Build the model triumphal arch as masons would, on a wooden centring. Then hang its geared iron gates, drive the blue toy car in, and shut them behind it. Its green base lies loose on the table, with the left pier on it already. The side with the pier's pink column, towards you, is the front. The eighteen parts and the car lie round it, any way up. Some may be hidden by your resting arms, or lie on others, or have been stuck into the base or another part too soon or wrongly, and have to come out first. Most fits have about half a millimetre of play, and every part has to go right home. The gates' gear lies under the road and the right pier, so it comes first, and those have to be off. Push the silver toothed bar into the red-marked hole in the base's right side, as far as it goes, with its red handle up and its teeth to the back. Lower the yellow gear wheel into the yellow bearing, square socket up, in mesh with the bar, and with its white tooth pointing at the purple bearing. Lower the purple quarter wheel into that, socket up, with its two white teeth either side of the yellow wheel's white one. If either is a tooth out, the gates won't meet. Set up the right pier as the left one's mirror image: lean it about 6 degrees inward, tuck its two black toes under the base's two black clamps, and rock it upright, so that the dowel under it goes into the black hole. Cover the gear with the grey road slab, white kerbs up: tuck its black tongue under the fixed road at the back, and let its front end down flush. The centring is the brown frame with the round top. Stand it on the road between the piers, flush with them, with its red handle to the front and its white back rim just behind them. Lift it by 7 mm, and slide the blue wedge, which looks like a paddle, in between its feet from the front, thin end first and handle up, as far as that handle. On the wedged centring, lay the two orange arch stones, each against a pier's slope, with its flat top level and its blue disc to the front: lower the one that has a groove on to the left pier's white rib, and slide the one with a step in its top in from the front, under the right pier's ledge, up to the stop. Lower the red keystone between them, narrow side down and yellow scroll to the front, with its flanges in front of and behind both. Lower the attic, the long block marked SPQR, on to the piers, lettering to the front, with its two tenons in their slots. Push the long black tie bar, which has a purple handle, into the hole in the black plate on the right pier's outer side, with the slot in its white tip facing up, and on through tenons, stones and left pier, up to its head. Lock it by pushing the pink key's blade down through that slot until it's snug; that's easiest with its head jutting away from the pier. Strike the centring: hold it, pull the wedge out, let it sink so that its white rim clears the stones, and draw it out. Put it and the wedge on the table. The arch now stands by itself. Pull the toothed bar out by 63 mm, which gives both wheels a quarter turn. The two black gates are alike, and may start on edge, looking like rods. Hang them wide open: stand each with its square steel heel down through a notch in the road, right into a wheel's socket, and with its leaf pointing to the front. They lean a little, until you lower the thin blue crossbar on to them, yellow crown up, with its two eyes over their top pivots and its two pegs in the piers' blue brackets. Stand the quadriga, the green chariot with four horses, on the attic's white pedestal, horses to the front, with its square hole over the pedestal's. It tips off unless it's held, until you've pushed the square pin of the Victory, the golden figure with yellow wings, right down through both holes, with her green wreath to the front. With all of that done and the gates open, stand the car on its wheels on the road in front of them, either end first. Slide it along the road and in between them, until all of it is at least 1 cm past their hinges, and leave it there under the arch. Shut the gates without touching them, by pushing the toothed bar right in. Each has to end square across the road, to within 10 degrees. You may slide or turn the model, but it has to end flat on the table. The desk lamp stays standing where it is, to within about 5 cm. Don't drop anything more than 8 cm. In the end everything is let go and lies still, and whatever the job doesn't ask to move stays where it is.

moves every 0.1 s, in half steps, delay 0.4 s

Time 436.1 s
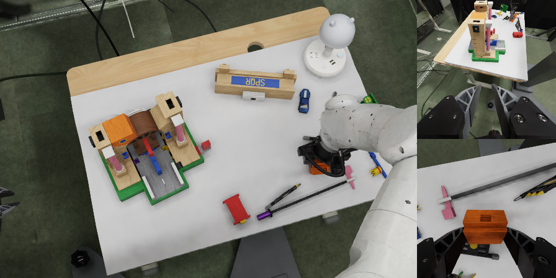C571 R570799336502600493401501490055e578664302 L391754301555578531549500413021e378676210

R500478498
R500456498
R492440499502496502490
R482434498504490504490
R457436486507478509490
R440436478511470511490
R428438471511466513490
R428440473511464513490e544474460
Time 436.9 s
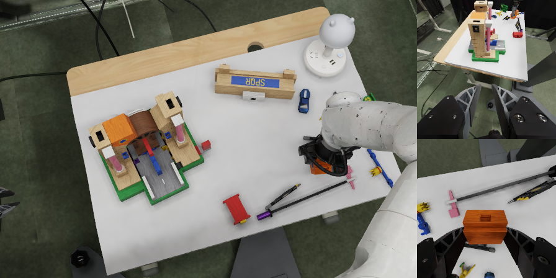C571 R569791335502600493401501487055e582659300 L391754301555578531549500413021e378676210

R428444475511464513490e542484460
R428446473511466515490
R428450475509466513490
R426450477509466513490
